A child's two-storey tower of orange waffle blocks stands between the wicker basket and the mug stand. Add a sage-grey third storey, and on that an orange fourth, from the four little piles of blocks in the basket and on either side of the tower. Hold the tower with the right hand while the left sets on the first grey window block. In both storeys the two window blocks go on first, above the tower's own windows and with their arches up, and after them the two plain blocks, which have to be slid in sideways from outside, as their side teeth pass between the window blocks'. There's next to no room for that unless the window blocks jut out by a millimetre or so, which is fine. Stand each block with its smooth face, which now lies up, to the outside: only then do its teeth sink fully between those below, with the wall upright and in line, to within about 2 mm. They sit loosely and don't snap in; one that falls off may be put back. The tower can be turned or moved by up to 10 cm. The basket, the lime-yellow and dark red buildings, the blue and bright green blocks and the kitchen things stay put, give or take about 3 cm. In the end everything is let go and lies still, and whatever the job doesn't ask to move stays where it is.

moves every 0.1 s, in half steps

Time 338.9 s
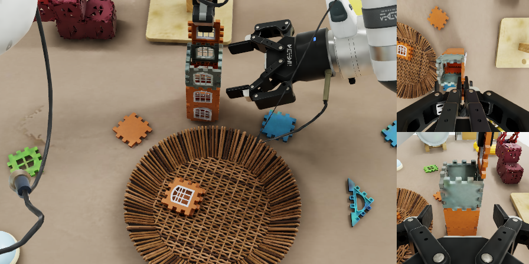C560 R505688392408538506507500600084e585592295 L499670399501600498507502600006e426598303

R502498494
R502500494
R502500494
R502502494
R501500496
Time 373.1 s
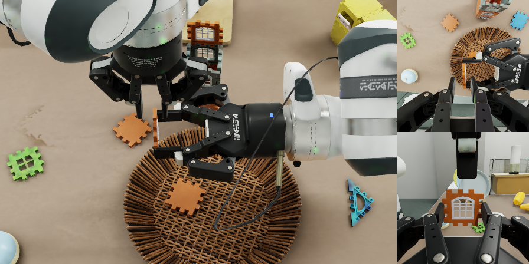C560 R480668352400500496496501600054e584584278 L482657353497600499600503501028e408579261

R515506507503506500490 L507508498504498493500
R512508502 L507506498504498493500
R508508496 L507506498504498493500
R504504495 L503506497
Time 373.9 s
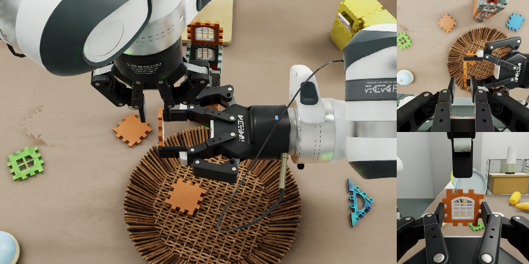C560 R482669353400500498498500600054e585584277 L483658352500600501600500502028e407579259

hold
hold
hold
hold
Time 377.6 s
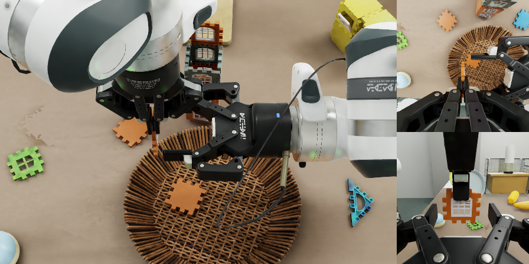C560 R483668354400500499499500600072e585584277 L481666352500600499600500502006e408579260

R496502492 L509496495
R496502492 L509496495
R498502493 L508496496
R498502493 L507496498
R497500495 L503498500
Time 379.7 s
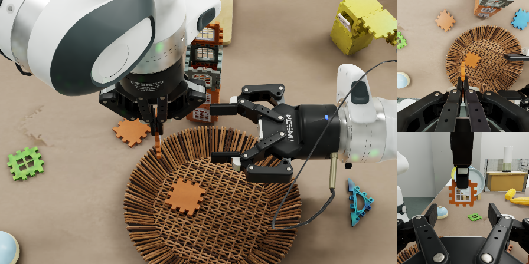C560 R498668353400500499499500600072e588583273 L483666352500600500600500501006e408579260

hold
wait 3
L505496507500510500494
L507492514500520500494
L514484533500550500494
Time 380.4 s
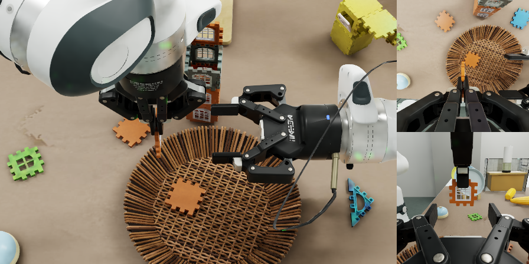C560 R499668353400500499499500600072e589582273 L483665352500600500600500497006e408579260

L523476550500576500494
L532480574500602500494
L538488589500620503494
L541498597499630504494
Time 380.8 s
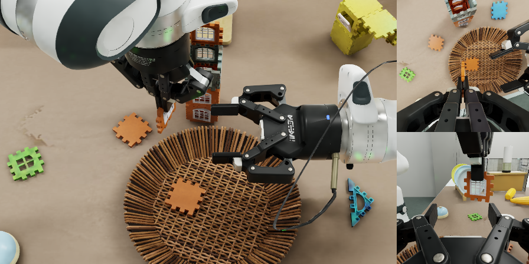C560 R499668353400500499499500600072e589582273 L486662360502600503588500453006e409580266

L545504600498636506494
L545508600496638507494
L545508600496640507494
L541512594496628507494
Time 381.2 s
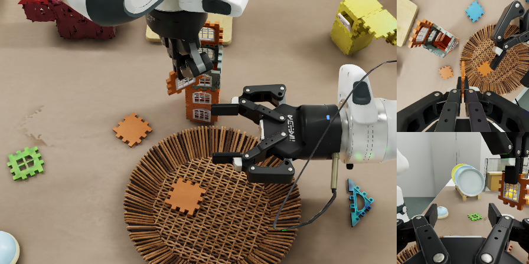C560 R499668353400500499499500600072e589582273 L491662373503600504540503408006e414583278

L538514589496616507494
L531518575496588507494
L526520563494566508494
L520518545494542508494
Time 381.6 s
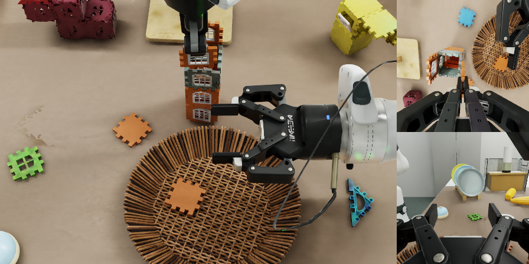C560 R499668353400500499499500600072e589582273 L496664384504600504500504400006e417587288

L513514531494526508494
L506510521495516506494
L501506511495510506494
L498504506495508506494
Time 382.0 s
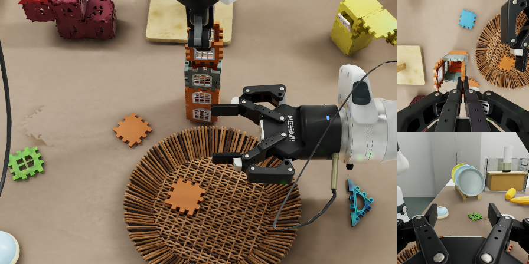C560 R499669353400500499499500600072e589582273 L498665386504600504494504400006e419589292

L496504505495508506494
L496504505495508506494
L495506503495508506494
L498506506495506506494
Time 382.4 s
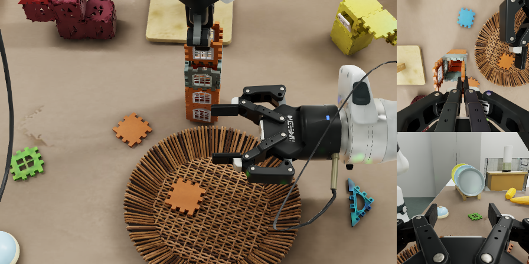C560 R499669353400500499499500600072e589583273 L497665386503600503492503400006e419589293

L499504504496504505494
L501502506
L500500503
hold
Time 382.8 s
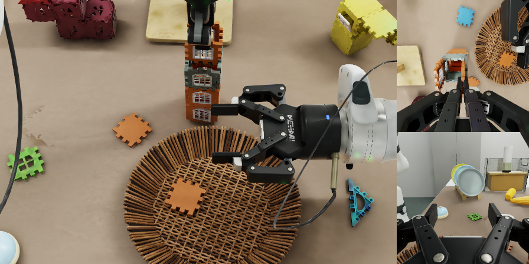C560 R499668353400500499499500600072e589583273 L497666387501600501491501400006e420590295

hold
L498498496
L497500497
L497500497
L497500497
L497500497
L497500497
L497500497
L497500497
L497500497
L497500497
L497500497
L497500497
hold
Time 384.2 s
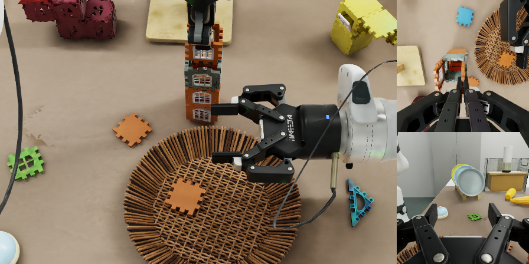C560 R498669353400500499499500600072e589583273 L497666387501600501490501400006e420590295

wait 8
L503502500
hold
L501504498
L501504498
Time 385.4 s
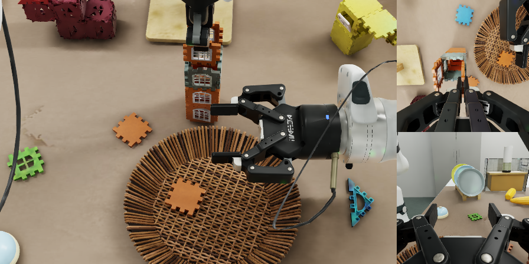C560 R498669353400500499499500600072e589583273 L497666387501600501490501400006e420590294

L503504497
L503502497
L503502497
L503502497
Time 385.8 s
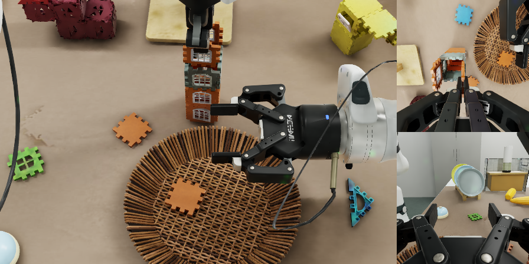C560 R498669353400500499499500600072e589583273 L497667386500600501490501400006e420590294

L503502497
L503502497
L503502497
L503502497
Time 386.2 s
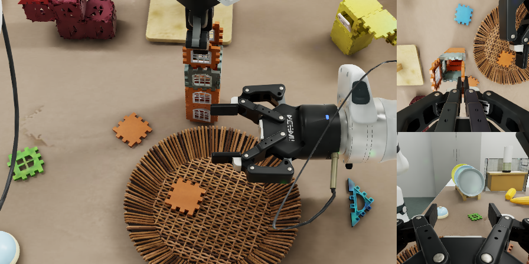C560 R498669353400500499499500600072e589583273 L496667386500600501490501400006e420590294

L504502498
L504500498
hold
hold
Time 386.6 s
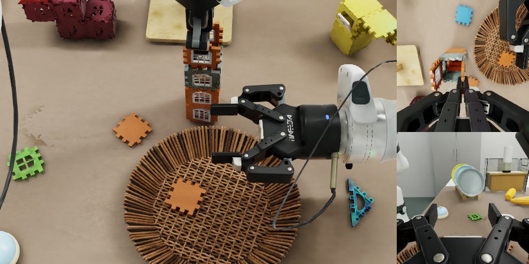C560 R498669353400500499499500600072e589583273 L497667386501600501490502400006e420590294

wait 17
L500502500
hold
L500504500
L498506499
L500506500
L500506500
L500504500
